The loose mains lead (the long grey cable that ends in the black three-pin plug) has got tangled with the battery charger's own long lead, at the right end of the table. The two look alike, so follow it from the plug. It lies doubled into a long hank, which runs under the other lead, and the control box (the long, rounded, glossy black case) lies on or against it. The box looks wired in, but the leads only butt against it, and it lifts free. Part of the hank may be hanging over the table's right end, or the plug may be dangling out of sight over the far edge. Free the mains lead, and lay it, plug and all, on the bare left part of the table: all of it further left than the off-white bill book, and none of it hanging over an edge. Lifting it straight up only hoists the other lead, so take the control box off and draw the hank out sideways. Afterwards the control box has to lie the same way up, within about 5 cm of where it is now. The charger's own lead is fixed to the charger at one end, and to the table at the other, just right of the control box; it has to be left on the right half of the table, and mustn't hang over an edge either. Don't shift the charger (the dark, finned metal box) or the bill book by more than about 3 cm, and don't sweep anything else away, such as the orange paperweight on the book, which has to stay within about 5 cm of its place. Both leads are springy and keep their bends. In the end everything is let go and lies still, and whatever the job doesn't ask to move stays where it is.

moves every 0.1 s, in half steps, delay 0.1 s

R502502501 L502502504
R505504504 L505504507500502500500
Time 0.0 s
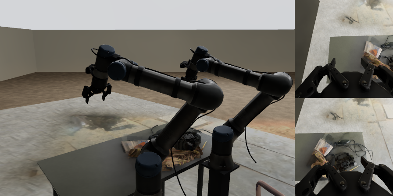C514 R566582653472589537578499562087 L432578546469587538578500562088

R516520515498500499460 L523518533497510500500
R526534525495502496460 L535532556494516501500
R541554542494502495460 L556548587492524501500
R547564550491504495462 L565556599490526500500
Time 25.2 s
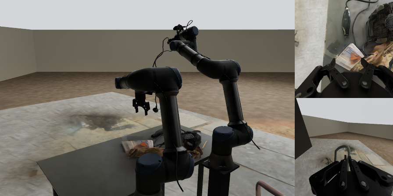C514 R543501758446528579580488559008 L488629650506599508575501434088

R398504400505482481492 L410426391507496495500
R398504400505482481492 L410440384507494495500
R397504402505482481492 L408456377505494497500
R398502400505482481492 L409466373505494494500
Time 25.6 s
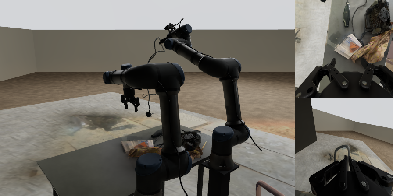C514 R524501740440533573570477567008 L471617630509599512577501437088

R397504402505482481492 L409472370505494494500
R398504400505482481492 L410474369505494494500
R398504400505480481492 L409476370507494495500
R399504398505480481492 L409476370507494495500
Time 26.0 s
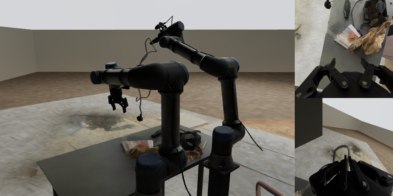C514 R505502721436538567559467574008 L454612606512598515580499440088

R402504395504480482492 L409476370507494495500
R406504393504480482492 L410476369507494495500
R411506390505478484492 L411476370507494495500
R413508387505476484492 L411476370505494494500
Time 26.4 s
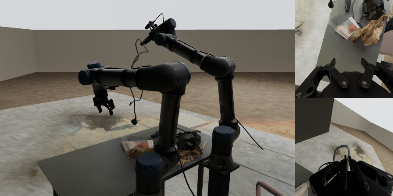C514 R487503702433544560544459580008 L437608582515597520582499443088

R419510383505476484492 L410476369504494495500
R420510382502476484492 L409476370505494497500
R424508380504474485492 L409474370505494497500
R425510378504474485492 L409474370507494495500
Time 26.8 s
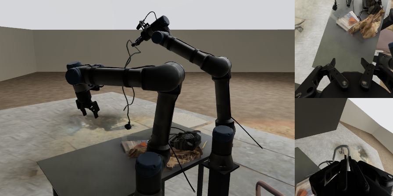C514 R472505680429550550527453584008 L421604557518596523584497446088

R427512379504474485492 L409474370505494494500
R427510379504474485492 L409476370507494495500
R425512378504474485492 L407476372507496495500
R425516378504474485492 L407478369505494497500
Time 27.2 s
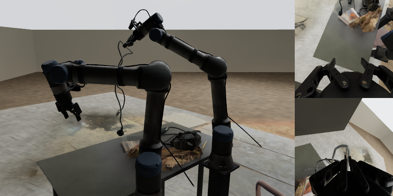C514 R458506658426555539507450586008 L404600533521594527586496449088

R431516380504476485492 L409478370504494495500
R436518381504476485492 L410478369504494495500
R442520379504476485492 L407478369505496494500
R447520380503478487492 L407478369505494494500
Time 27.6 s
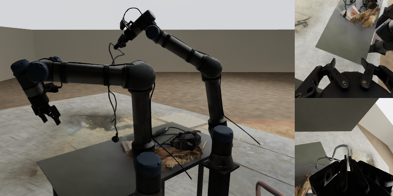C514 R446509635426561529489448585008 L387596509523592531588495452088

R453522382503480487492 L410478371505494494500
R457522383503480487492 L415478375504494495500
R461522388504480488492 L429482399505496497500
R464520393503482490492 L443486420
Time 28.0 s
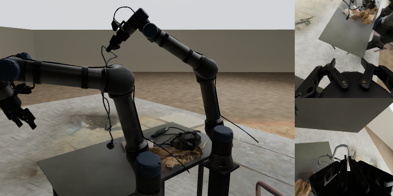C514 R438513613428567520473448581008 L370593486525590535589493455088

R469520407503486490492 L469492455
R474518416502488491492 L484494478
R480514438502490494492 L499498494
R484512452501492496492 L500498497
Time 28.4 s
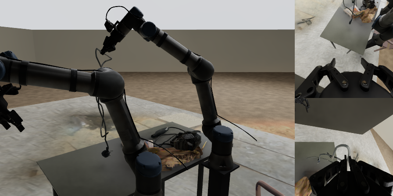C514 R433515596431571514463448577008 L365591478525590536589493456088

R489508471501496496492
R493508479
R496504492
R497504498
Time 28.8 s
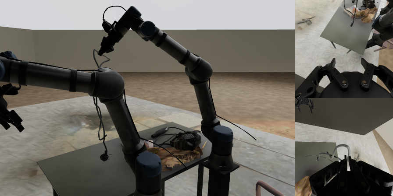C514 R431517590432572513460449576008 L365592478525590536589493456088

hold
R497504500
R497504500
hold
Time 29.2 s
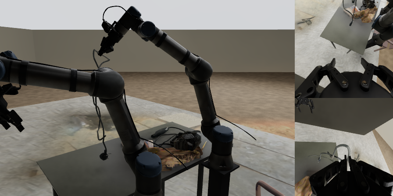C514 R431517590432572513460449576008 L365591478525590536589493456088

hold
hold
hold
hold
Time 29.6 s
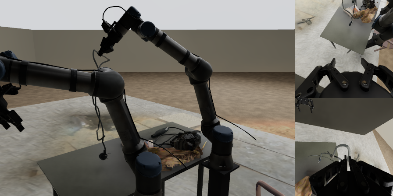C514 R431517590432572513460449576008 L365591478525590536589493456088

hold
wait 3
R501500498
hold
R510502490501502498492
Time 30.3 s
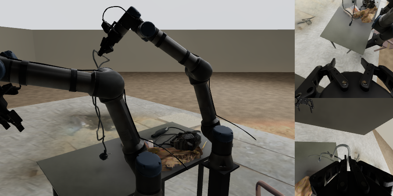C514 R431517590432572513460449576008 L365591478525590536589493456088

R521502483502504497492
R539506470503510492492
R550508463505514491492
R561510451506518489492
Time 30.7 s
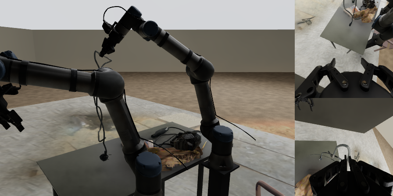C514 R435518587435574517461449577008 L365591478525590536589493456088

R565512449506520489492
R565516449506520489492
R560520453506520489492
R544534466505516491492
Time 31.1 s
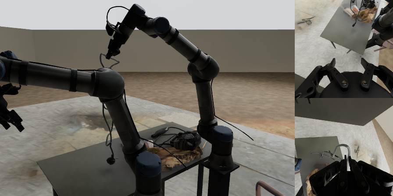C514 R446521578443578528468448579008 L365591478525590536589493456088

R533544477503514490492
R512560497502510491492
R499568507501508493492
R478576528504504495492
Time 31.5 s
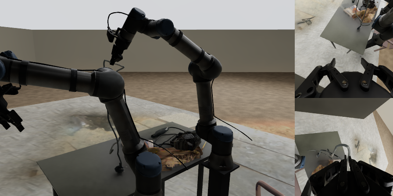C514 R451531574451580534471449581008 L365591478525590536589493456088

R467578543504502495492
R449580562507500495492
R440584570508500493492
R431582578511498493492
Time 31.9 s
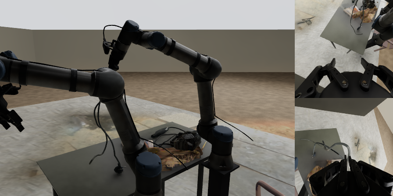C514 R444545583454581537471447580008 L365591478525590536589493456088

R430582580512498494492
R430586580509498495492
R432588577509498495492
R435594571506496492492
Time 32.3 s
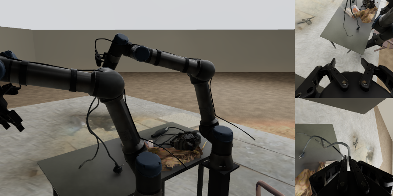C514 R431560597456580541468443576008 L365591478525590536589493456088

R437598568505494491492
R440606564500494490492
R441610563500494490492
R443612560500494490492
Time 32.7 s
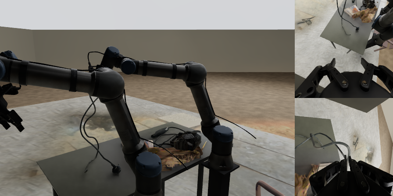C514 R419578610459581542463443573008 L365591478525590536589493456088

R443612560499494489492
R444612555499494489492
R445614554499494489492
R458616541496494489492
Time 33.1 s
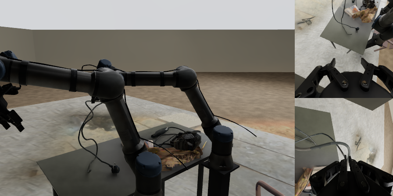C514 R409599621463584540456446572008 L365591478525590536589493456088

R469618534491496488492
R484624518488496486492
R490628510487494485492
R499630502487494485492
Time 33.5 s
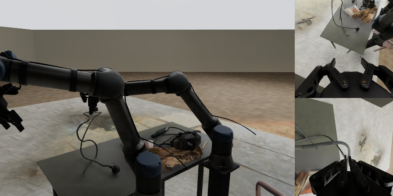C514 R403621626469589534450454573008 L365591478525590536589493456088

R500632500485494483492
R500632500485496483492
R499632502484494485492
R502626501485494486492
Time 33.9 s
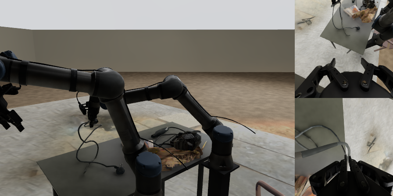C514 R403645626477594525444466575008 L365591478525590536589493456088

R500624500485494486492
R500612500488496486492
R500598500489498489492
R502578501492498491492
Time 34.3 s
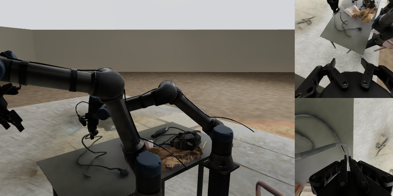C514 R403666626484597516439478576008 L365591478525590536589493456088

R503568500495500493492
R500556500497500495492
R501550498
R501538498497498498492
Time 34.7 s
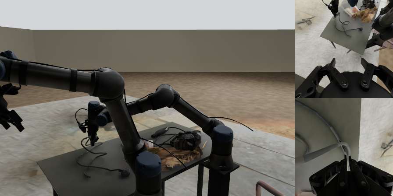C514 R403678627488598513438483577008 L365591478525590536589493456088

R501528498
R501520498497500498492
R501512498
R502510497
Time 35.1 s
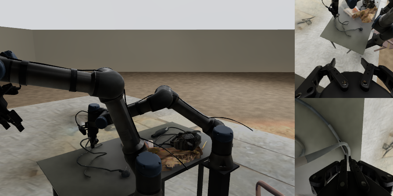C514 R403682627488599511438484577008 L365591478525590536589493456088

R504510498
R504510498
R504510498
R504510498
R504510498
R504510498
R504510498
R504508498
R505506497
R513496487
R522488479
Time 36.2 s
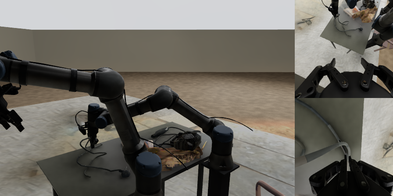C514 R403682627489599511438484577008 L365591478525590536589493456088

R536488460
R542490449
R550498440
R550498440
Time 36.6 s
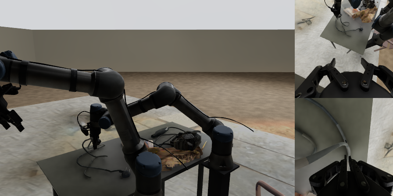C514 R410681619489599511438485577008 L365591478525590536589493456088

R545502446497500495492
R538504451492500491492
R525504468492500491492
R515502481493500492492
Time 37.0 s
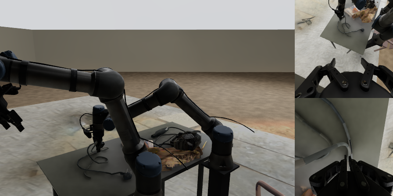C514 R417682610493599508438489577008 L365591478525590536589493456088

R505500494
hold
hold
hold
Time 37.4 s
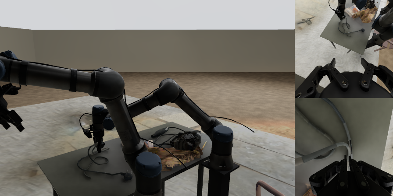C514 R418681609495600506437492578008 L365591478525590536589493456088

R500502500500500500522
R500500500500500500522
R500500500500500500522
R500500500500500500513
